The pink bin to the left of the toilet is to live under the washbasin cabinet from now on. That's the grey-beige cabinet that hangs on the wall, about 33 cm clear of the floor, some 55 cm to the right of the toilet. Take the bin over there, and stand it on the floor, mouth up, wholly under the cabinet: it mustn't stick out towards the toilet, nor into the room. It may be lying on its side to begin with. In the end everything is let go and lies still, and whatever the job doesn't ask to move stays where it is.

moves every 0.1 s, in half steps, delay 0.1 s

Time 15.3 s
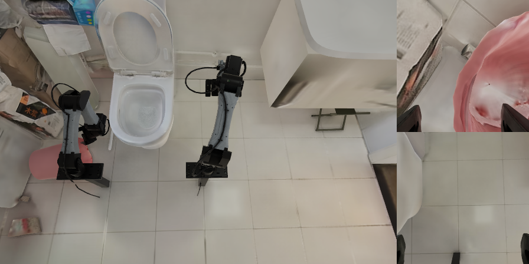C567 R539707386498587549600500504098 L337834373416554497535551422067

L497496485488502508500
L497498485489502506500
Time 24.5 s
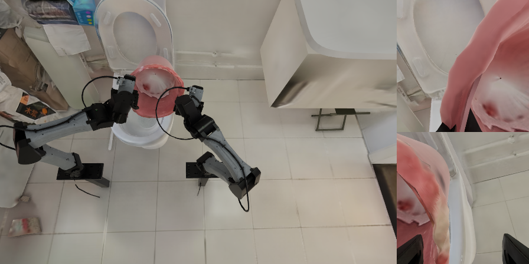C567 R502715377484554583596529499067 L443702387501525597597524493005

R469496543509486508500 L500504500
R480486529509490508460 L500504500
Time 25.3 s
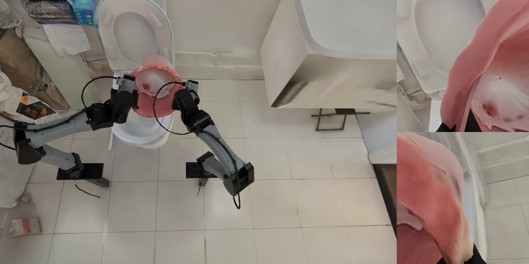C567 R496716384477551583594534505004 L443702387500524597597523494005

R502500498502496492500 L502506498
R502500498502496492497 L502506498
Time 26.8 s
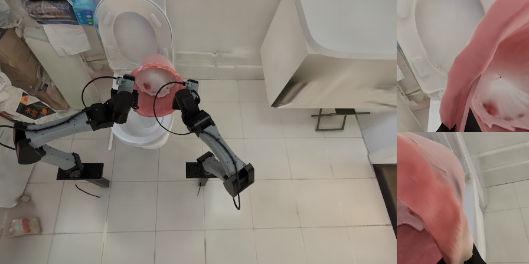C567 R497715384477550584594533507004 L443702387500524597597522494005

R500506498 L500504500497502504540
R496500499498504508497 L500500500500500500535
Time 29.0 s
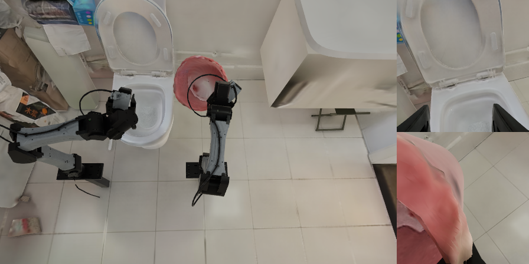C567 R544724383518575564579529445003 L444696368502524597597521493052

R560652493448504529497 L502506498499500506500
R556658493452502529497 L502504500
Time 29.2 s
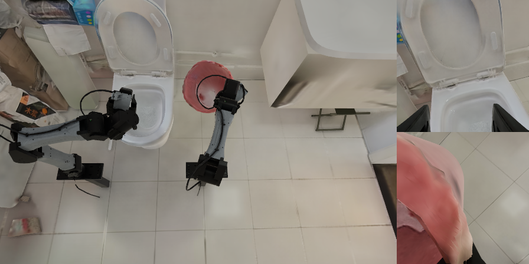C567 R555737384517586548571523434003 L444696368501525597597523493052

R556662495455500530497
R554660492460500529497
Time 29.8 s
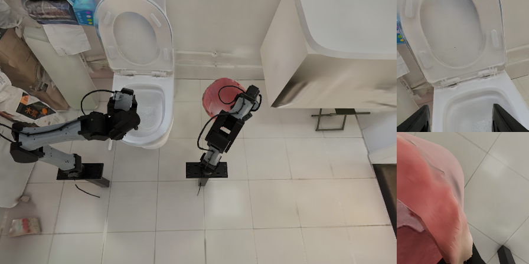C567 R576775385509598520557511418003 L444697368501525597597524493052

R567636493479504526497
R572628496483508523497
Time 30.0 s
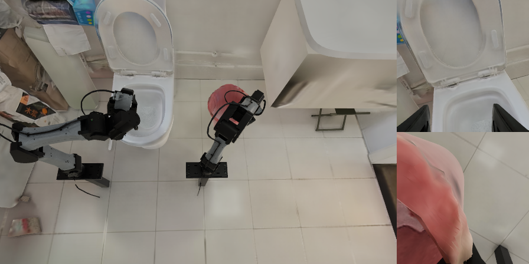C567 R582784385507599515553509416003 L444696368501525597597524493052

R575626492485508524497
R580618487487512524497
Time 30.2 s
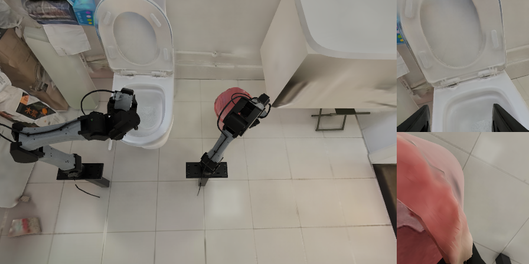C567 R592794387507599513548508412003 L444696368501525597597524493052

R585610480487514524497
R581584479489516524497
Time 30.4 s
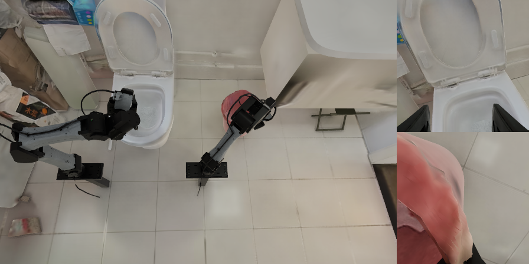C567 R603803388507599512542508409003 L444696368501525597597524493052

R573562480490516522497
R561540477491514525497
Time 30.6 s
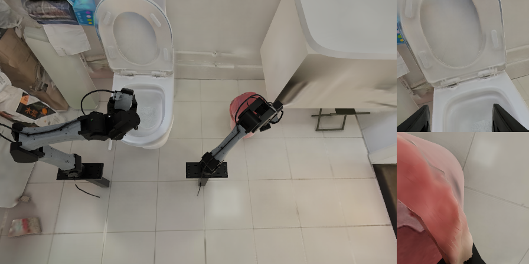C567 R615809389509599512535508407003 L444696368501525597597524493052

R550532475491516527497
R541534469488516528497
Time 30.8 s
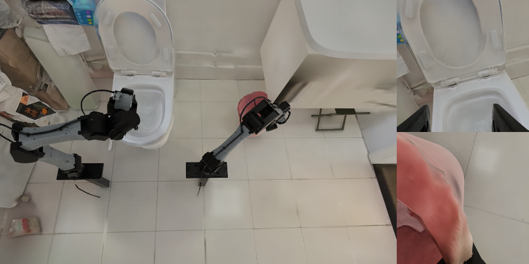C567 R626810391513598514530510405003 L444696368501525597597524493052

R532538463488518530497
R520542461488516532497
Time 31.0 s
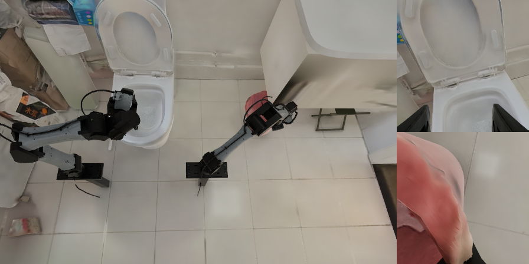C567 R638810392516597515523512403003 L444696368501525597597524493052

R512546462488516532497
R489546461488510532497
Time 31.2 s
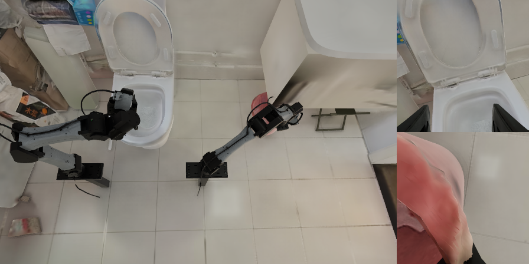C567 R644811392517597515518512402003 L444696368501525597597524493052

R471544462488506532497
R448540463485500534497
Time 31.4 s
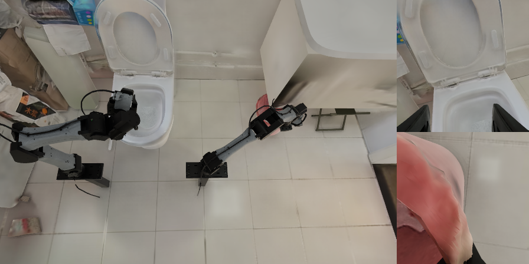C567 R649812392519597515513513402003 L444696368501525597597524493052

R439536468486496532497
R437534469488494530497
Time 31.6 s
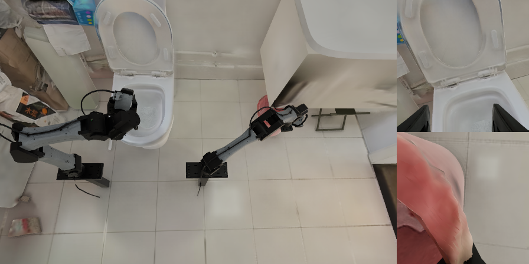C567 R650813391518597514512512401003 L444696368501525597597524493052

R439532470488494530497
R438532472488494530497
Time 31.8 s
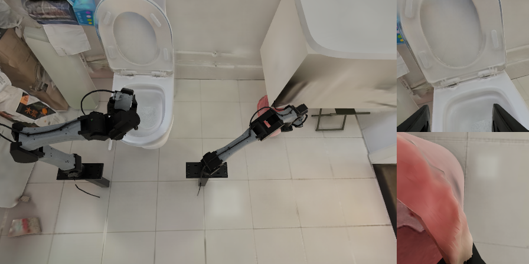C567 R650813391517597514511512401003 L444696368501525597597524493052

R438532472488494530497
R442528474491494527497
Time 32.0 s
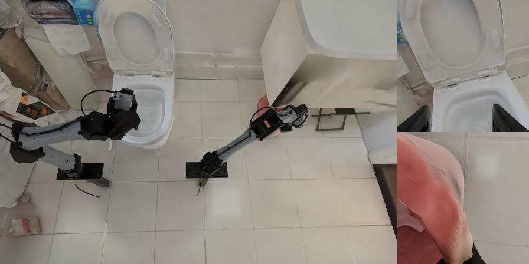C567 R649814391516598513511511401003 L444696368501525597597524493052

R449522478493494525497
R461512482494494519497
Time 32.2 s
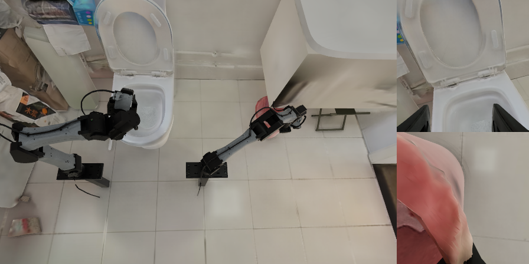C567 R646816390512599511511510401003 L444696368501525597597524493052

R468510486495496515497
R478506488496498511497
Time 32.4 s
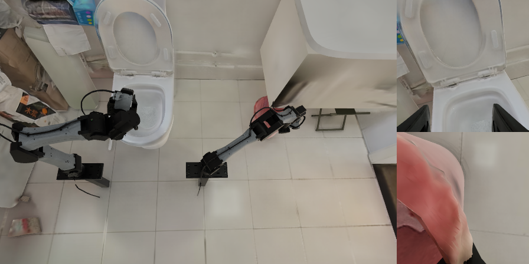C567 R644816389508599511512510401003 L444696368501525597597524493052

R487502491497500506497
R495500495
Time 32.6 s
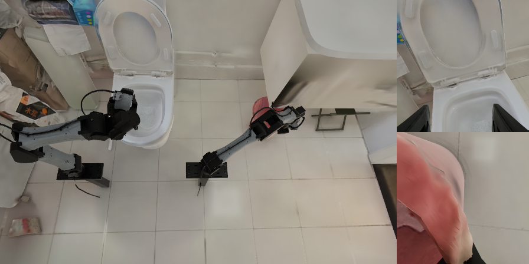C567 R642817388505599510512509401003 L444696368501525597597524493052

hold
hold
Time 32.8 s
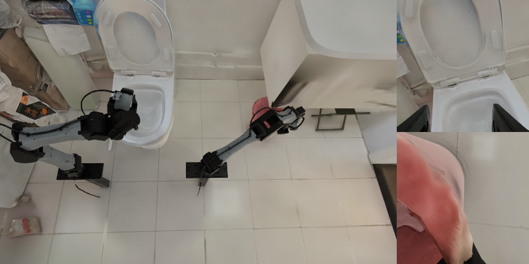C567 R642817388504599509512509401003 L444696368501525597597524493052

hold
R507504507
R513510517
R518524524
R515536525
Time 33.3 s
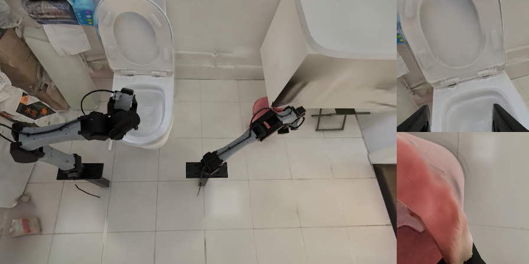C567 R644818389505599510512509401003 L444696368501525597597524493052

R503540515
R495538507
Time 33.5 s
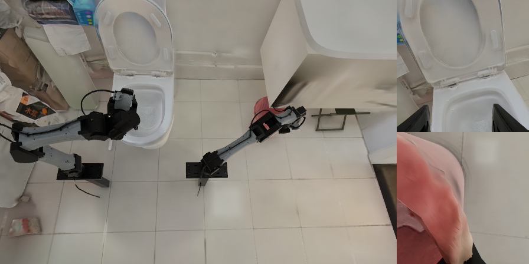C567 R646820391506599511512510401003 L444696368501525597597524493052

R491534502
R490534500
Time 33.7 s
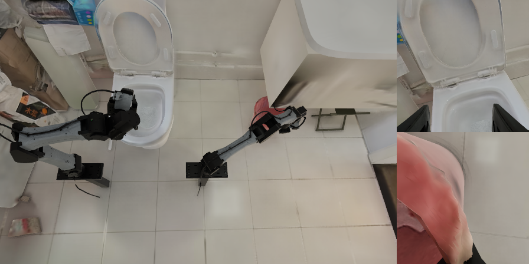C567 R646820391505599512512511401003 L444696368501525597597524493052

R490534500496500501540
R490534500496500501540
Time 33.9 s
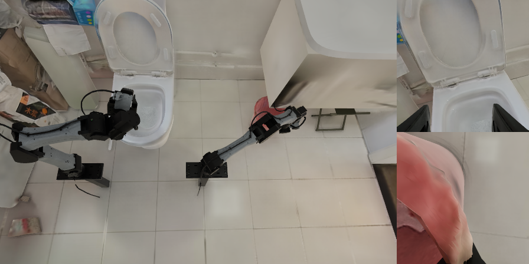C567 R647820391505599512512511401009 L444696368501525597597524493052

R488534498493502503536
R485532493491502502510
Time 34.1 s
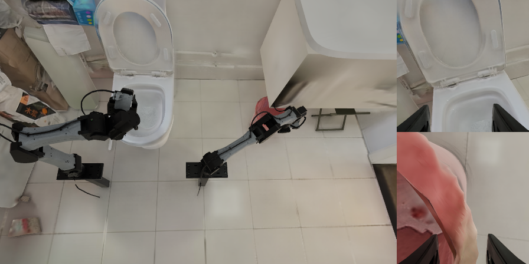C567 R647821392506599513512512402044 L444696368501525597597524493052

R487524493493502503505
R491510496
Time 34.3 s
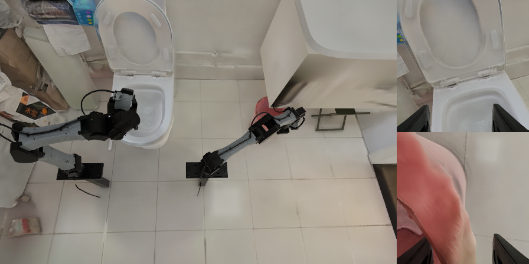C567 R646824392505599512512512401051 L444696368501525597597524493052

R496502497
R499502496
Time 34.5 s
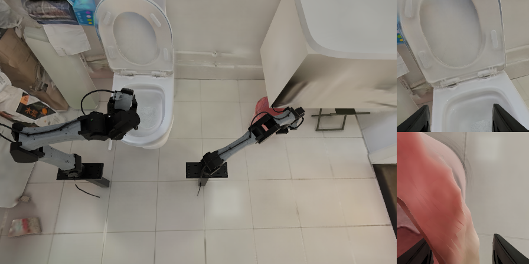C567 R645824392504599512512511401051 L444696368501525597597524493052

R499484494
R499464494
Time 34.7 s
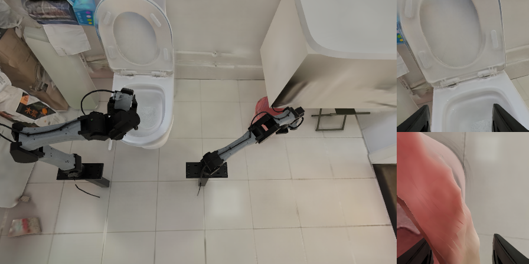C567 R645824392505599511512510401051 L444696368501525597597524493052

R499428494
R504384499
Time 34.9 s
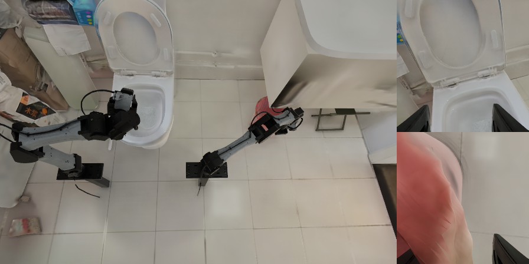C567 R643827390501600508511508401051 L444696368501525597597524493052

R515358505508500489500
R523354507515500485500
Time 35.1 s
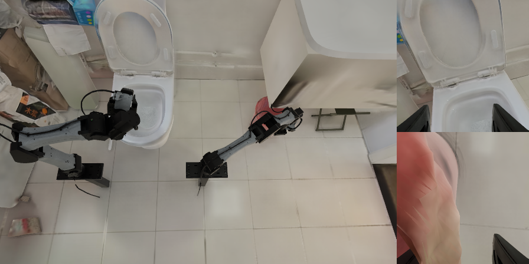C567 R642822389500600508511508401051 L444696368501525597597524493052

R524378494520500483500
R527404485524500482500
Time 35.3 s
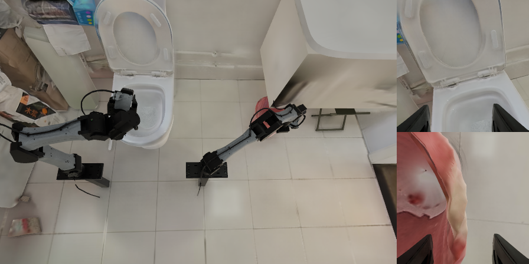C567 R642813389503600509511509401051 L444696368501525597597524493052

R528432459521496484500
R539440438520494483500
